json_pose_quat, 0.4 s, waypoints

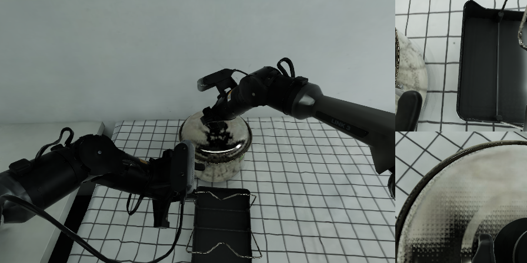R 442 1 198, 50 33 -80, 55 -84 0, 61. L 209 66 192, 13 -61 -79, -98 3 -18, 3. Camera 9 37 595, 69 3 -73, 0 -100 -4
{"right": {"position": [0.442, 0.001, 0.198], "rotation": [0.091, -0.910, -0.271, -0.301], "gripper": 0.061}, "left": {"position": [0.209, 0.066, 0.192], "rotation": [0.167, 0.637, -0.698, 0.282], "gripper": 0.003}}

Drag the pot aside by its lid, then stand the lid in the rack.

{"right": {"position": [0.444, 0.001, 0.197], "rotation": [0.092, -0.909, -0.275, -0.300], "gripper": 0.043}, "left": {"rotation": [0.167, 0.638, -0.697, 0.281], "gripper": 0.000}}
